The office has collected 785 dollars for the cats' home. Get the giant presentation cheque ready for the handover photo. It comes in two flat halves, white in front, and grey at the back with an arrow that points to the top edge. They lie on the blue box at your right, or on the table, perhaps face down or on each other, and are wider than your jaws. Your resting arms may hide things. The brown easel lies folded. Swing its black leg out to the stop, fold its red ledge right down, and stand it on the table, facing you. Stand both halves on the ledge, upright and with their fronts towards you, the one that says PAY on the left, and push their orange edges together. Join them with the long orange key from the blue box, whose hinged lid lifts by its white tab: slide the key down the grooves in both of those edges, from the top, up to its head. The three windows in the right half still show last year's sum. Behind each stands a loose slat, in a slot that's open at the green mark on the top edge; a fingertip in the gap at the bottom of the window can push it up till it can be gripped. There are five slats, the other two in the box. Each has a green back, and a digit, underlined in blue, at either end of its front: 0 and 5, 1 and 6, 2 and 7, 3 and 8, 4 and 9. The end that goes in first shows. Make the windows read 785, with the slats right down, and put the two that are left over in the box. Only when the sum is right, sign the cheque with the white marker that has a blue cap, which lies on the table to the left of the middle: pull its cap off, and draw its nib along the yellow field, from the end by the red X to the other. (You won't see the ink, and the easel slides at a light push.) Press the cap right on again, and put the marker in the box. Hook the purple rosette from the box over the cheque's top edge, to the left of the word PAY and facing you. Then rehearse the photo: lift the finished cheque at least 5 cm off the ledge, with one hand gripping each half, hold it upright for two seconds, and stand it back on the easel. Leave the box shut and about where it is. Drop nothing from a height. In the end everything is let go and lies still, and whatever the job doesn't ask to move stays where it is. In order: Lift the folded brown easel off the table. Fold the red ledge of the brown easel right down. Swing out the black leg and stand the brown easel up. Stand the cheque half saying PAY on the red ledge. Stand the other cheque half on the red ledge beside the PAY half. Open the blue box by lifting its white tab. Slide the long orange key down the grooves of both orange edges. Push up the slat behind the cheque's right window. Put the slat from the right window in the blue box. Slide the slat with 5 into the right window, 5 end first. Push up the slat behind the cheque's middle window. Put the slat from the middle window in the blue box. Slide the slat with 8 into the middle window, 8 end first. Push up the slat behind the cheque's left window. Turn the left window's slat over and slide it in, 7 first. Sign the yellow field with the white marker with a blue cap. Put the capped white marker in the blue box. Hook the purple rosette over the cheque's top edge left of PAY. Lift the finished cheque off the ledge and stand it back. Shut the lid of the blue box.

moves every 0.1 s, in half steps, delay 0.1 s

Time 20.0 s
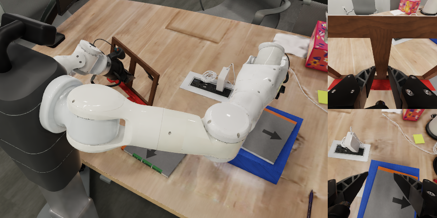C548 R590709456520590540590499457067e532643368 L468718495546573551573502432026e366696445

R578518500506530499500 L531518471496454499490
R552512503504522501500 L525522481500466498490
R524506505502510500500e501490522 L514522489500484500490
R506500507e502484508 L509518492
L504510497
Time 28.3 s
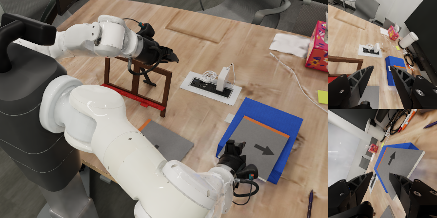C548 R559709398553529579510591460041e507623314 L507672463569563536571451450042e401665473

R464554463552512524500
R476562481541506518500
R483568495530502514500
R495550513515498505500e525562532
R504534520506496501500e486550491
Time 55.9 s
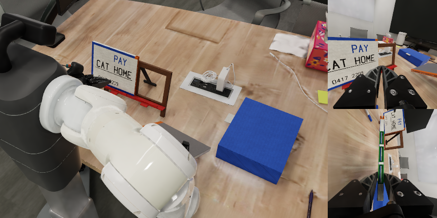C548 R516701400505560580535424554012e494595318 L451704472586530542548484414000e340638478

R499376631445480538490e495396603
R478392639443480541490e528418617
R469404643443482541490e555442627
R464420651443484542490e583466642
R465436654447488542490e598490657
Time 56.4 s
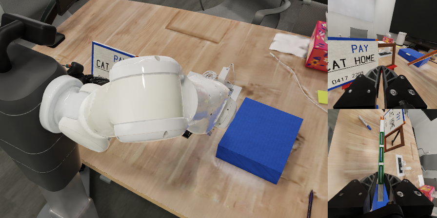C548 R520684421483585549547463580012e498581340 L451704472586530542548484414000e340638478

R469462656451490541490e602514677
R483486643454492536490e587532690
R500512627458496531490
R508528617459498527490
R506544607465498520490
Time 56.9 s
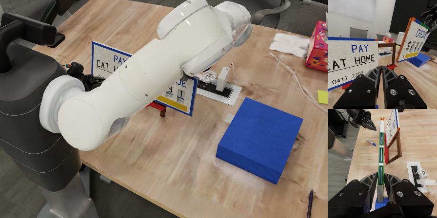C548 R517679455451587509548518586012e514589383 L451704472586530542548484414000e340638478

R502558600472498514490
R496560570485500507490
R494556548
R496538527
R494526522
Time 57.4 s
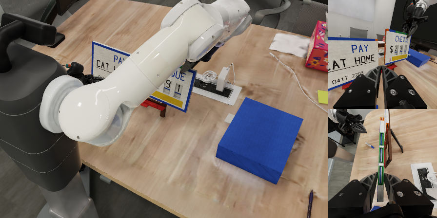C548 R517690468446584500546529584012e515602406 L451704472586530542548484414000e340638478

R495512515
R496504509
R497500507
R499500506
R499500506
R497500507
R497502505
R497502505
R497502505
R497500505
R497500505
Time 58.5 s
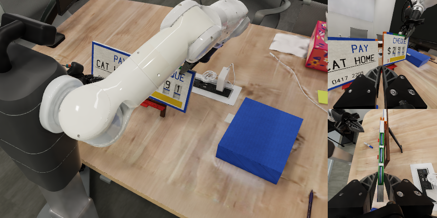C548 R516692469446584500546529584012e515604407 L451704472586530542548484414000e340638478

R499500504
R499500504
R499500504
R499500504
R499500504
R499500504
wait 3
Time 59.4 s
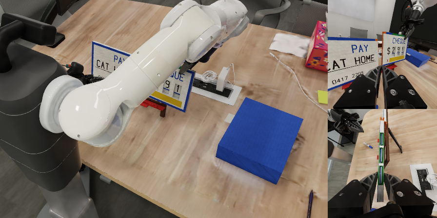C548 R516692470447585501546529584012e514605408 L451704472586530542548484414000e340638478

hold
R497510505498498498490
R494518511
R490528510498496498490
R489532508
R491524506
R491516506
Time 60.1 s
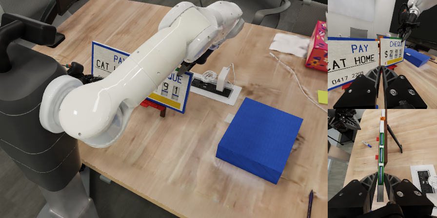C548 R514698472448585498545529585012e513607411 L451704472586530542548484414000e340638478

R487512507
R489508504
R489504504
R489502506
R487502507
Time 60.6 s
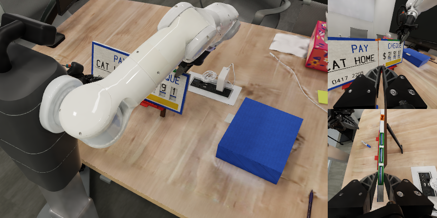C548 R512699474448585498545529585012e513608413 L451704472586530542548484414000e340638478

R487504505
R487506505
R492504502
R494504501
R494504501
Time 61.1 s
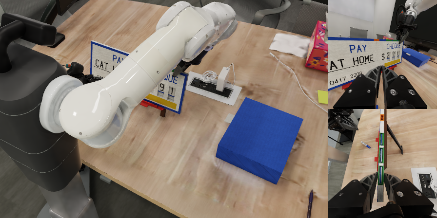C548 R511699475448585498545529585014e512608413 L451704472586530542548484414000e340638478

R494504501
R494504501
R494504501
R494504501
R494504501
R494504501498500500523
R494504501498500500523
R496504499500500500518
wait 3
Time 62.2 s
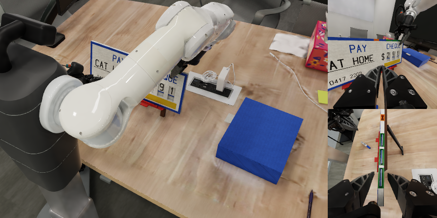C548 R509700475448585498545529585034e512608413 L451704472586530542548484414000e340638478

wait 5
R503482505
R506464509
R518444507496512491492
R524436499494524481492
R529458482493536475488
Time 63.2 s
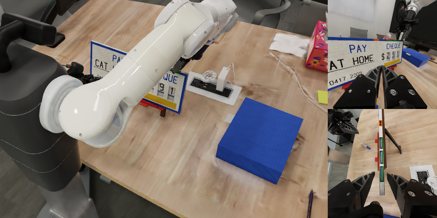C548 R513691475454589500554528579027e511602410 L451704472586530542548484414000e340638478

R530484465492544471492
R531500453494548471490
R529500455496548472493
R530504457499548474493
R529510461501548475500
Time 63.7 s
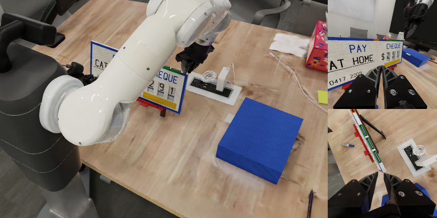C548 R523691465484598512591509541011e508586397 L451704472586530542548484414000e340638478

R527514462503550477500
R528516466505550476500e510484451
R528518468510550478495e511492457
R523520473512550481495
R525524472514548481494
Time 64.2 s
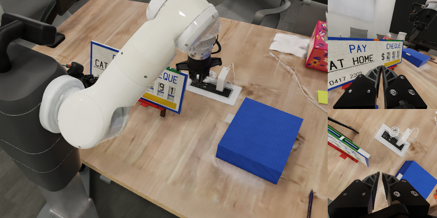C548 R531695458511597520599489499002e509582389 L451704472586530542548484414000e340638478

R527528474516548478500
R527530474518548480500
R528532476519546482500
R526538478523546483500
R527542480525546484500
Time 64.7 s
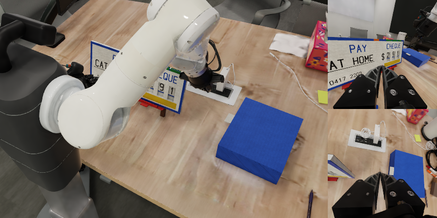C548 R541702454541587529584476452000e510584389 L451704472586530542548484414000e340638478

R523546483528542486500
R524548487530542486500
R522554487532540487500e543572528
R523558491534538487500e541584532
R521558492532534489500
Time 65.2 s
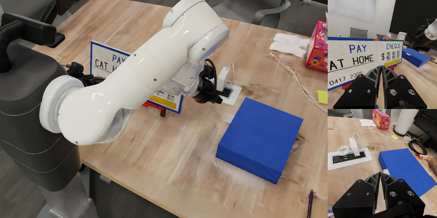C548 R549711452565568533555487418000e517597395 L451704472586530542548484414000e340638478

R520552496531528490500
R514540497523520491500
R509532496513512495500
R504516499506504499500e512530498
R498508500e509516494
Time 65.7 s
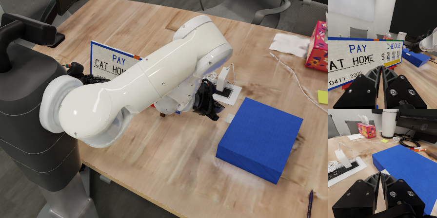C548 R553719452575557533541500409000e522610401 L451704472586530542548484414000e340638478

hold
hold
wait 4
R500518502
R500536500
R501558496
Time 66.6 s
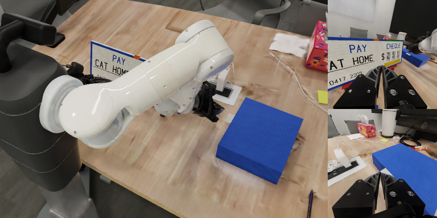C548 R553723451575558533540500408000e523614400 L451704472586530542548484414000e340638478

R507570492
R523548481e517546484
R535520474e523522463
R530486477
R514468489
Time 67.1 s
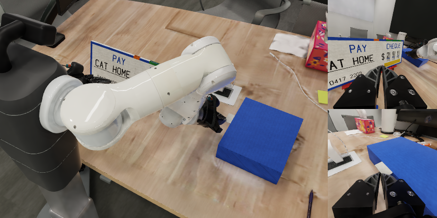C548 R557731449574558534542500409000e526620397 L451704472586530542548484414000e340638478

R514440491
R518424490
R526404486e506440429
R531394483e504438411
R538392478504506499500
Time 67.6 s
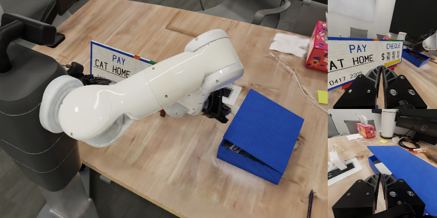C548 R561712446574559533541499409000e526608385 L451704472586530542548484414000e340638478

R543394479
R550396477
R556398476
R563406470
R570412465
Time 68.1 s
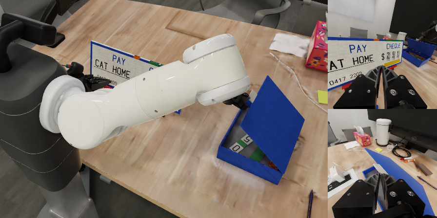C548 R573689439574559533541499409000e523596364 L451704472586530542548484414000e340638478

R579420459e477486419
R583426456e477492429
R586438453
R590446451
R595458445
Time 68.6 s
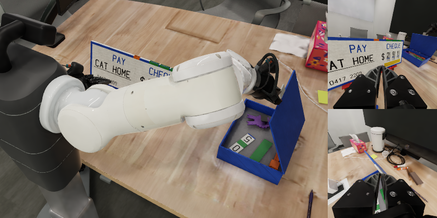C548 R592675428574559533541500409000e518593349 L451704472586530542548484414000e340638478

R596466443
R589480447
R582490450
R567498459e512526487
R558502463e514528489
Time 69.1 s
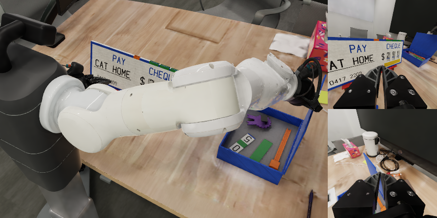C548 R613670416575558533541500409000e518594345 L451704472586530542548484414000e340638478

R540504475
R529502482
R512504491
R504502497
hold
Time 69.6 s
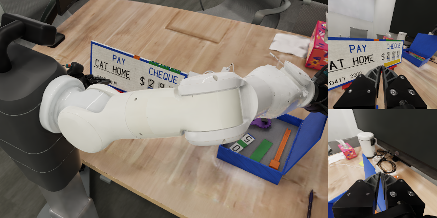C548 R619670412575557533540500408000e519597344 L451704472586530542548484414000e340638478

hold
R476506513
R450510527
R425516542487490497500
R412520549474482491500
R436522534459474490500
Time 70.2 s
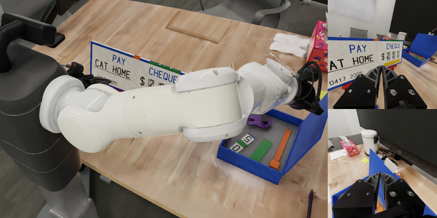C548 R605674420575559531547486413000e518594348 L451704472586530542548484414000e340638478

R464524514449470490500
R484520501447470489500e497476544
R484520499447468489500e495480544
R484520501449468490500
R485520499449468492500
